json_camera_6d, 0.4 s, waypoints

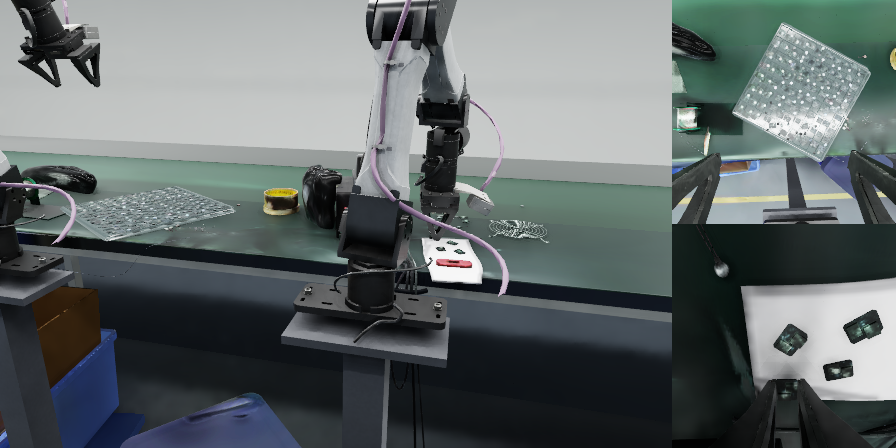R 193 15 934, 1 93 36, -13 35 -93, 14. L -524 -288 972, 13 70 70, 97 7 -25, 90. Camera 337, 0 -95 -32
{"right": {"position": [0.193, 0.015, 0.934], "rotation": [0.991, 0.038, -0.126, -0.131, 0.354, -0.926], "gripper": 0.014}, "left": {"position": [-0.524, -0.288, 0.972], "rotation": [0.224, -0.707, 0.671, 0.966, 0.067, -0.251], "gripper": 0.090}}

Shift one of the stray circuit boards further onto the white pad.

{"right": {"position": [0.193, 0.020, 0.934], "rotation": [0.992, 0.049, -0.115, -0.124, 0.341, -0.932], "gripper": 0.008}, "left": {"position": [-0.524, -0.288, 0.972], "rotation": [0.224, -0.707, 0.671, 0.966, 0.067, -0.251], "gripper": 0.090}}
